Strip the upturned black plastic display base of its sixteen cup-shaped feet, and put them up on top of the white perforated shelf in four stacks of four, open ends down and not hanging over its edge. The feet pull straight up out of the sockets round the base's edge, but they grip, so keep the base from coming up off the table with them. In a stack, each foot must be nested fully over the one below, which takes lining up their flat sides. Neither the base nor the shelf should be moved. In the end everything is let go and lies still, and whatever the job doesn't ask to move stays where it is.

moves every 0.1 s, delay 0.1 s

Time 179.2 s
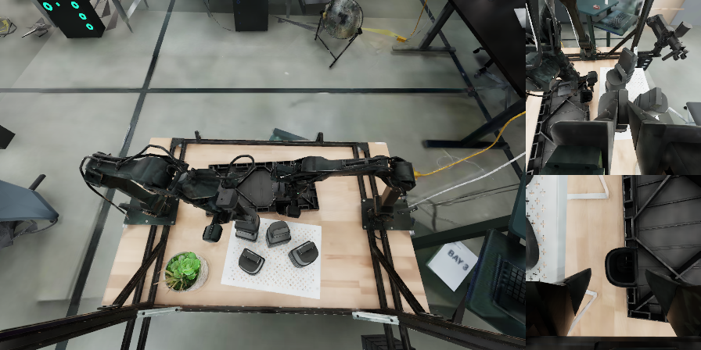C564 R522708315482596479497521598080 L489650285569569478474495403011

R499503500501496497500 L500502495503501502490
hold
hold
hold
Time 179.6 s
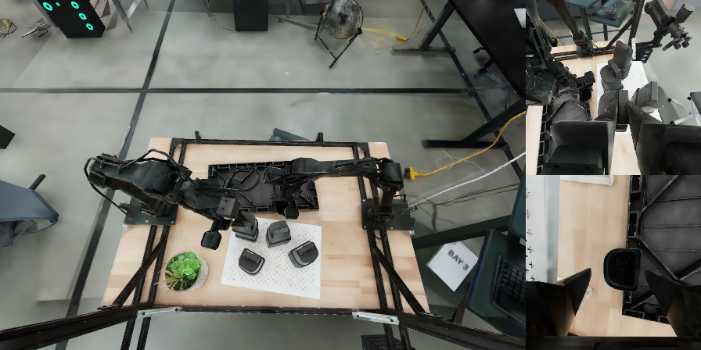C564 R522709314486597479494520598080 L488650283568571479473497404011

hold
R500504500 L500503501
R501509500 L499504501
R501516499 L499511501
R500520499 L500518500
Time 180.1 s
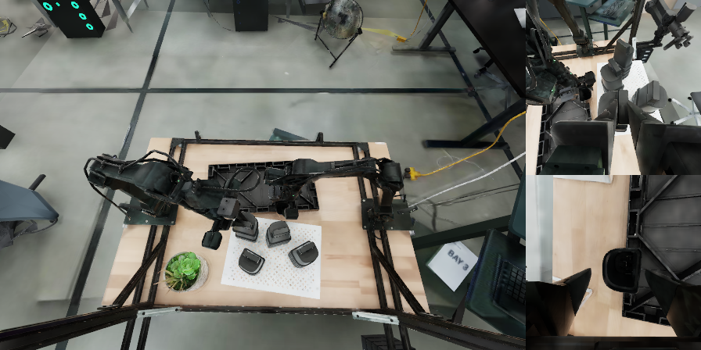C564 R522711314486597479494520598080 L488652284568571479474497404011

R499518500 L500524500
R500514500 L500527499
R501508500500500500467 L500525499
R500503500500500500467 L500523499
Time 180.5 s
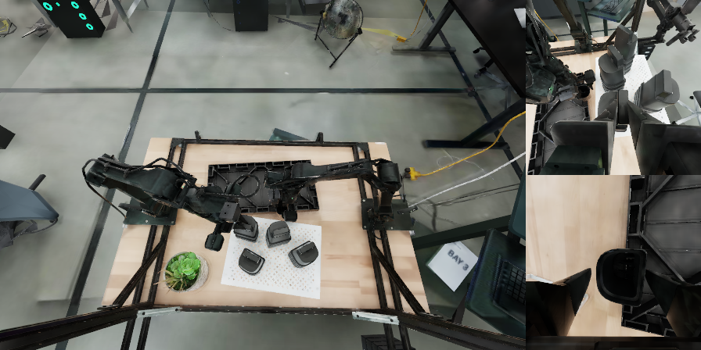C564 R522718314486597479494520598074 L488661284568571479474497404011

R500501500500500500478 L500517500
R500501500500500500486 L500511500
R500501500500500499486 L500504500500500500526
R500500500500500499486 L500501500500500500526
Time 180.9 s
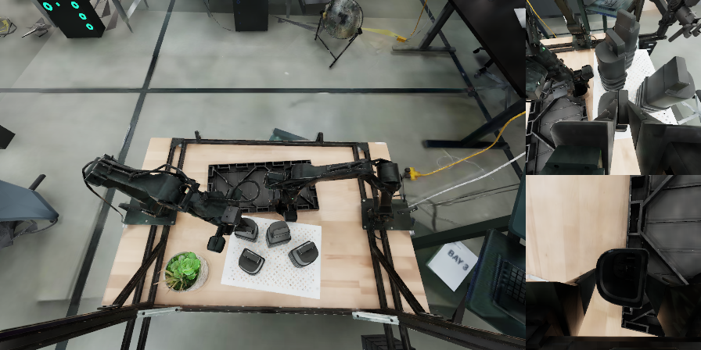C564 R522718314486597479494521598061 L488667283568571479473497404013

L500500500500500500521
L500500500500500500505
hold
hold
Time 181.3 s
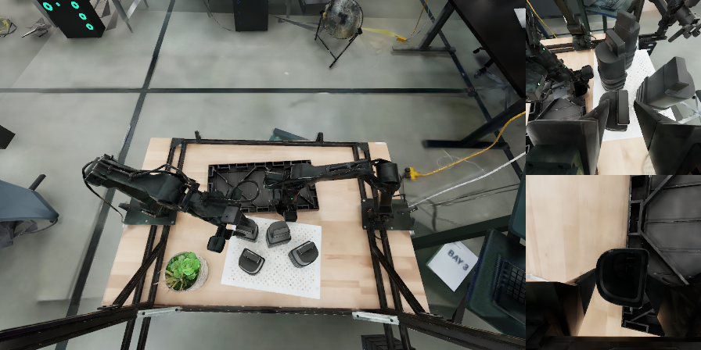C564 R522718314487597479494521598061 L488667283568571479473497404036

hold
L497494501
L494488502
L491477502
L488469503
L489479514500499500500
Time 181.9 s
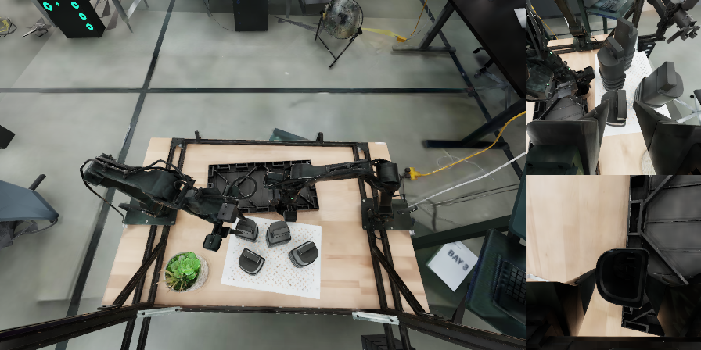C564 R522718314487597479494521598061 L486661284568571479473497404036

L491493524499497501500
L495509535499495502500
L496519540499495503500
L498531546499494504500
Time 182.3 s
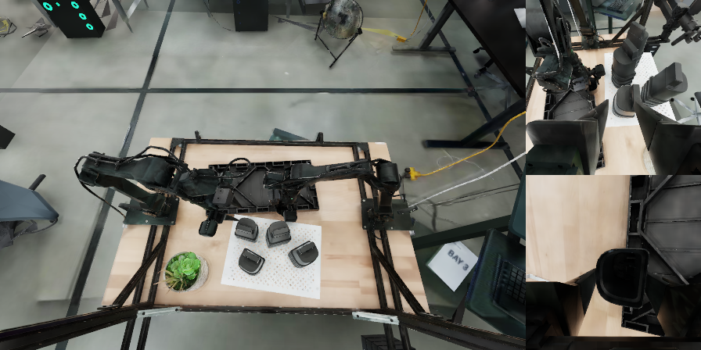C564 R522718314487597479494521598061 L483660295567572482479496402036

L500537548499493504500
L502545547499493504500
L504550546499492504500
L507555543499492505500
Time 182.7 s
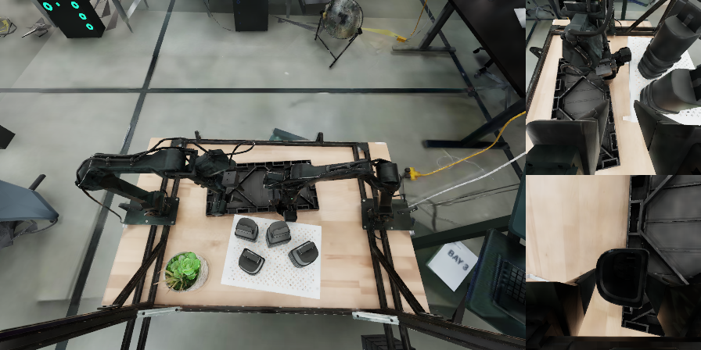C564 R522718314487597479494521598061 L484676314565575488489493401036

L509558542499492505500
L511560539499493505500
L512560535500494506500
L514558530501494506500
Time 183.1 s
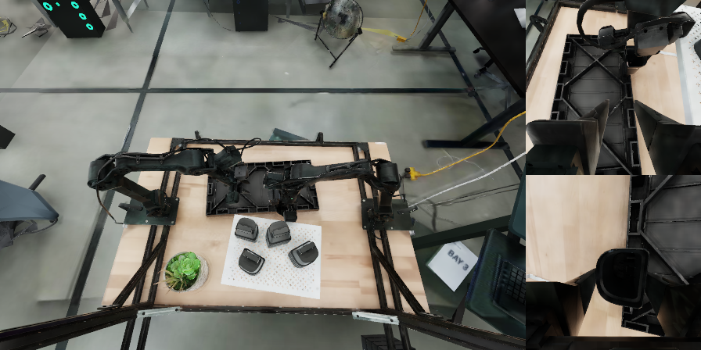C564 R522718314487597479494521598061 L488699331560580493500491400036

L516555526501494506500
L516551520501495506500
L515547516501496505500
L509538508501498502500
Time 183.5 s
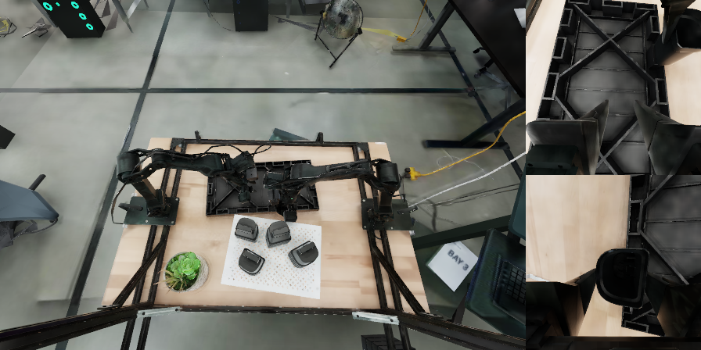C564 R522718314487597479494521598061 L493722340553585498507494400036

L503531503
L500521501
L500513501
L498509500499500502500
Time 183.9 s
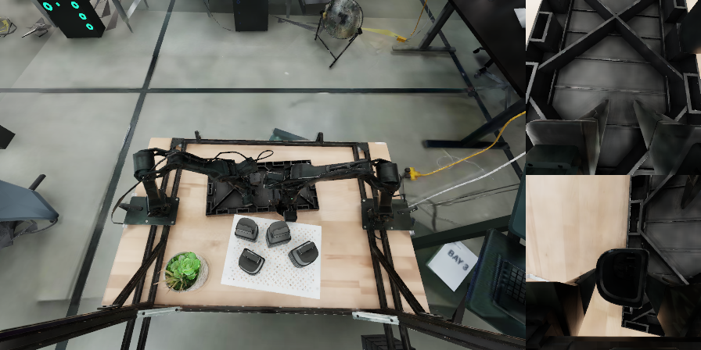C564 R522718314487597479494521598061 L495733341552585500509494401036

L495509499499500503500
R500499500 L493510498499500503500
R499498500500500501490 L490513497498500505500
R499495499 L490512497499500505500
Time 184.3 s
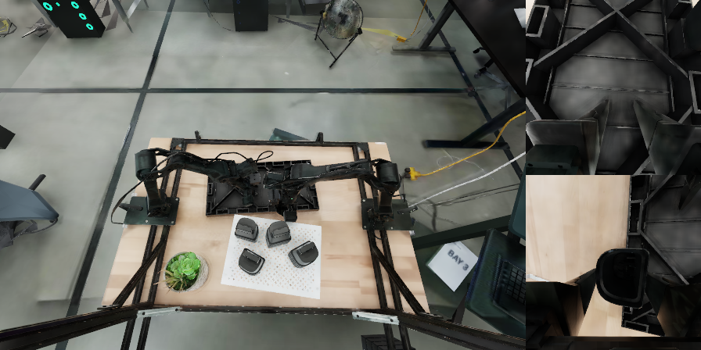C564 R522718314487597479494521598061 L495734341552586499509494401036

R500492500 L492511497499500504500
R499487500 L493510498499500504500
R499482500 L493509498499500503500
R500475500 L495507498
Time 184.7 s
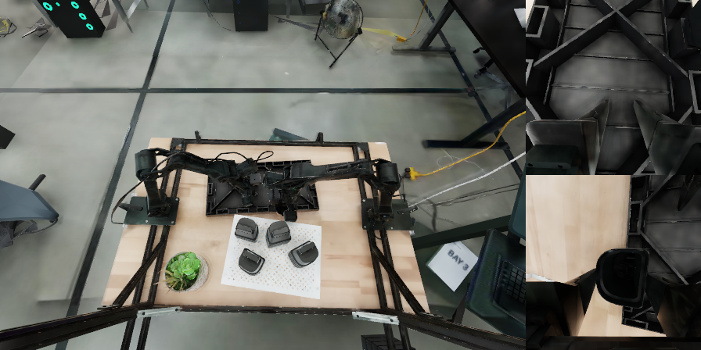C564 R522716314487597479494521598061 L495734341551586499508494401036

R501471500 L496506499499500502500
R501470500 L502495500500500499500
R501470500 L507486502501500496500
R501471504507499503490 L504477501
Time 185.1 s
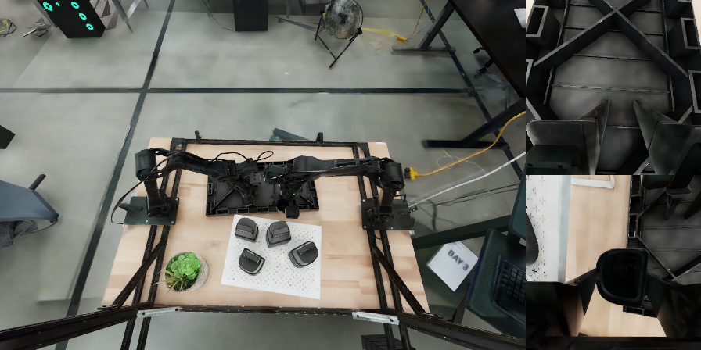C564 R522705314486597479494520598061 L494734341551586499508494401036

R502474507513497506490 L501468500
R502476512520495510490 L503459502492496495500
R502477515524494512490 L505457503485492490500
R502479518528493514490 L509454504477488486500
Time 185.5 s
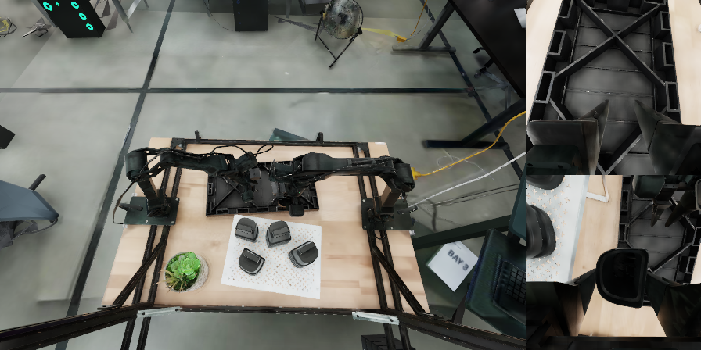C564 R523693319475597502487494599061 L496719342556582494514484402036

R502480519530493514490 L511453504473487484500
R502481519531494515490 L512451506469486482500
R502481519532494515490 L513450508467486481500
R502481520532494515490 L514450509465486481500
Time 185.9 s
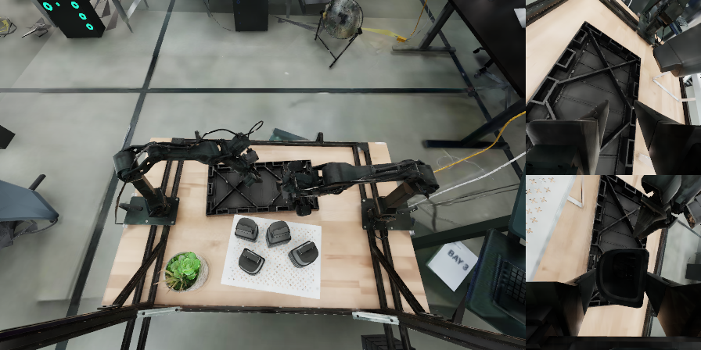C564 R523686325459584534483456588061 L500703344573565479523447418036

R503481519532494514490 L514450509464487482500
R503483517531496512490 L512453510465488483500
R503483516531497511490 L512455510465489484500
R503485513528498510490 L510459510467490486500
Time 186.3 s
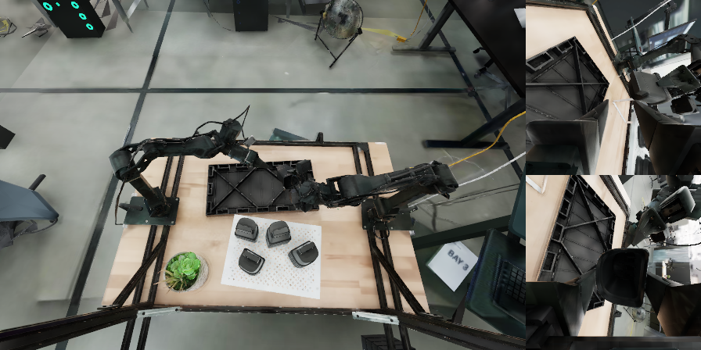C564 R524679332443554562487420558061 L506684349590533471520411459036

R503486512525499509490 L510462509470492487500
R502488509520500507490 L508471508475494490500
R502490507517500505490 L506476507478495491500
R501494503509500502490 L503488504488497495500
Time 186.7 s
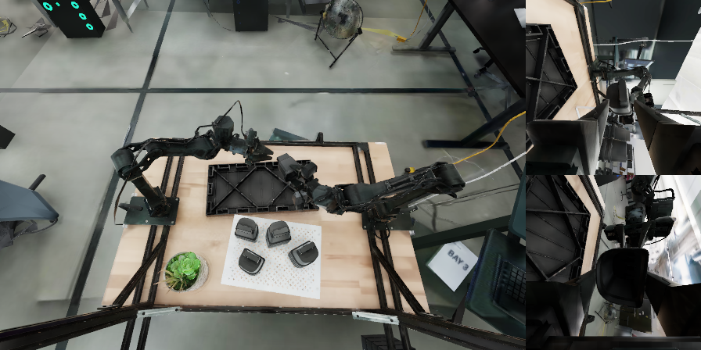C564 R525674336437525574494404528061 L510671352596508473508400500036

R501498501503500500490 L501496502496499498500
hold
hold
hold
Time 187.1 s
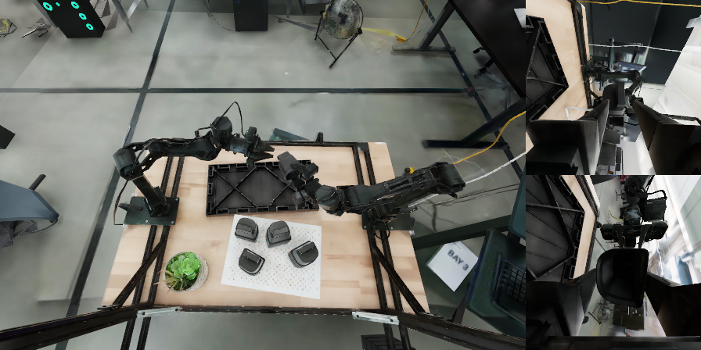C564 R525673337437521575495403523061 L510669353597503475505400507036

hold
L507500498
L513500497
L520500495
L524499495
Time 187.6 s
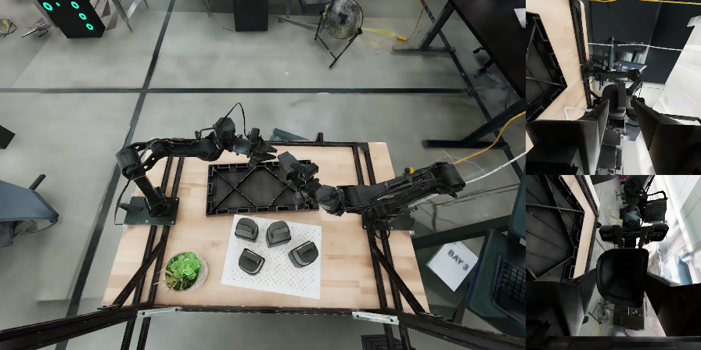C564 R526673337437521575495403523061 L514669352597503475505400507036

L520499497499499500500
L513500498
L506499500499499500464
L503500499500500500464
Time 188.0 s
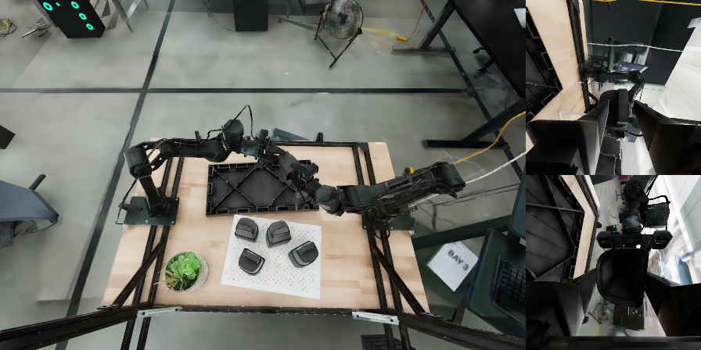C564 R526673337437521575495403523061 L520669351597503475506400508030

L501499500500500500476
L501499501500500500490
R499499500500500501520 L501500500500500500490
R499500499500500500520 L501499500500500500490
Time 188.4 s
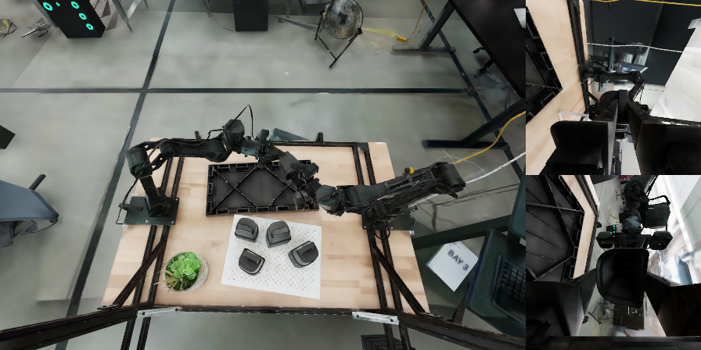C564 R526672337437521575496403523064 L521669351597504475506400508011

R502500498500500500515 L500500500
R504500495 L499499502
R507501490 L497501504
R509500486 L496501505
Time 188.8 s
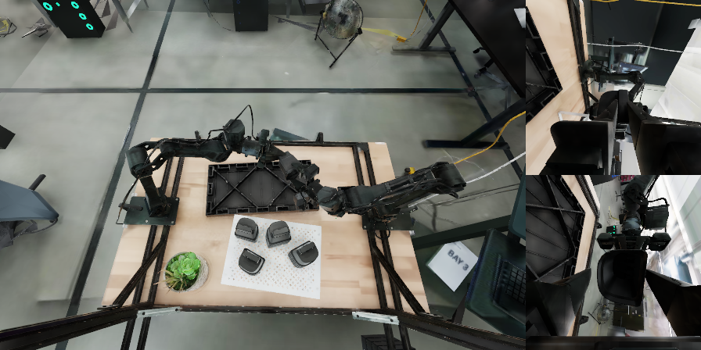C564 R527672334437521575495403523079 L521670351597504476506401508011

R510499486497500502500 L492498496508503502490
R509498489495499503500 L488493485515505503490
R507497492492497505500 L484488472523508504490
R505497494491496506500 L482485464526509505490
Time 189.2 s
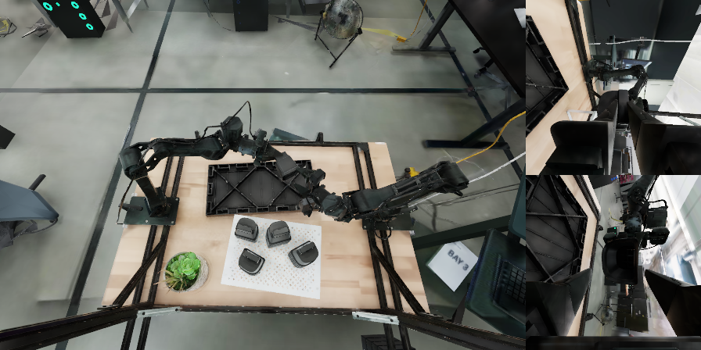C564 R530671330435522573499404528079 L516667347595511471509401491011

R502497496489496506500 L480481458530511506490
R500498497488496506500 L479479454532512506490
R499498498487495507500 L478477451534513505490
R498499498486495507500 L477477449535513505490
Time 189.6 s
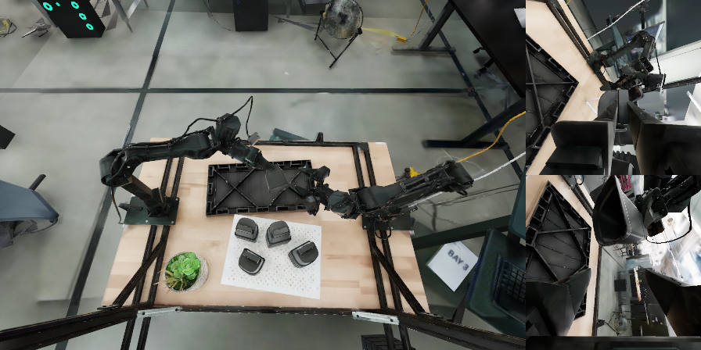C564 R531671328429526566505409542079 L509659331589529464509412452011

R497499498486495506500 L477478448535514505490
R497499499486495507500 L476479447535514505490
R496499500487495507500 L477482450534514505490
R496499500487496506500 L477483450533515505490
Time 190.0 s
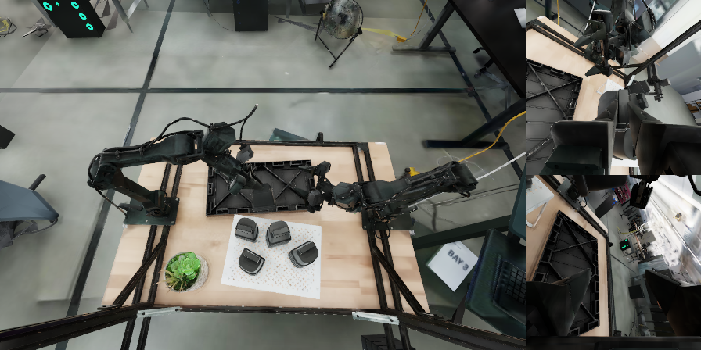C564 R530670328422530555510420559079 L499650309579550465498446416011

R496499500488496505500 L479486454530514505490
R496499500489496505500 L482492457528514505490
R497500500491497504500 L486496464523511503490
R498501500493498503500 L488499470519509503490
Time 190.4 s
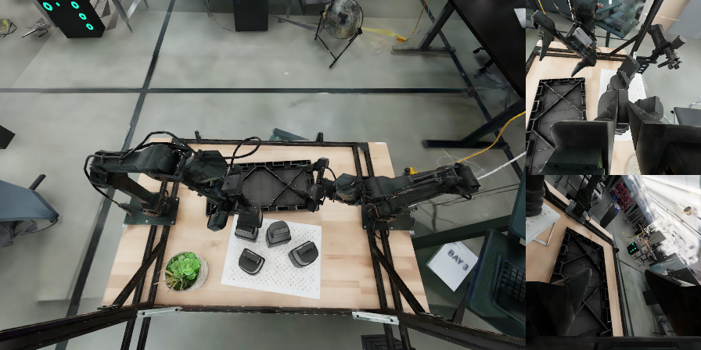C564 R528670328417532546513431571079 L491644290570566474480483403011

R499500500496499502500 L494500484510505502490
L498501496503502501490
hold
hold
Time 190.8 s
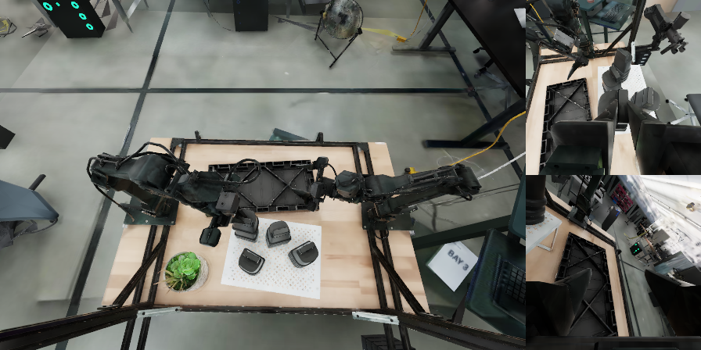C564 R528670329416533544514435575079 L489645284567571478474495403011

hold
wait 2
L498502500
L497504501
L499512500
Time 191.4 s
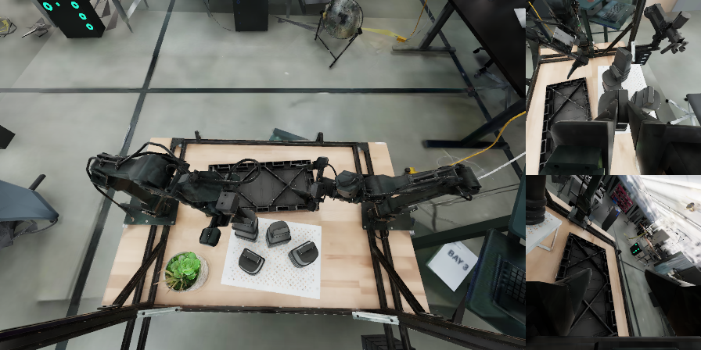C564 R528670329416532544514435575079 L488645284567571478474495404011

L500517499
L501524499
L501527499
L501526499
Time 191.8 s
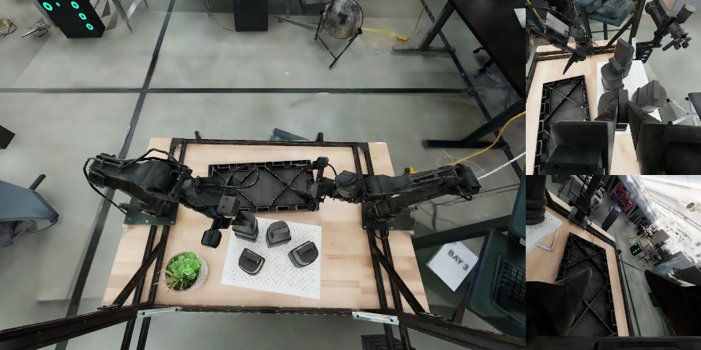C564 R528670329416532544514435575079 L488653284567571478474495404011

L500523498
L500516499
L500511499
L500505500500499500526
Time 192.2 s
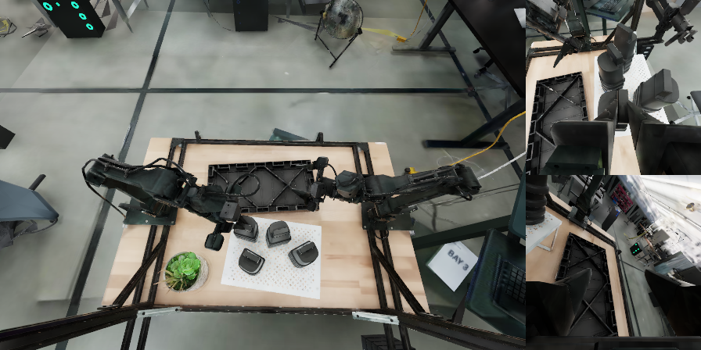C564 R528670329416532544514435575079 L488661284567571478473495404011

L500502500500499500526
L500500500500500500521
L500500500500500500505
hold
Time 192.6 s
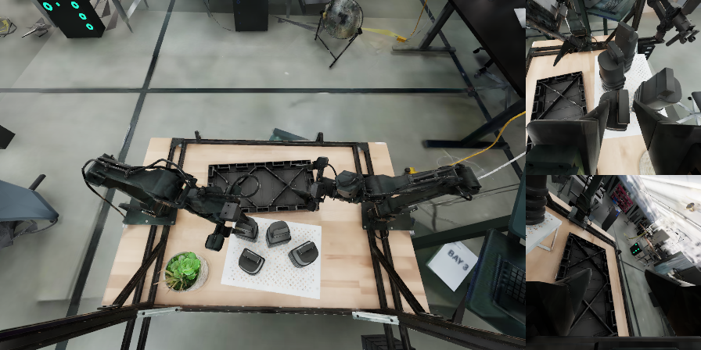C564 R528670329416532544514435575079 L488662284568571479474495403035

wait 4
L497494500
L494487502
L491478503
L489471503
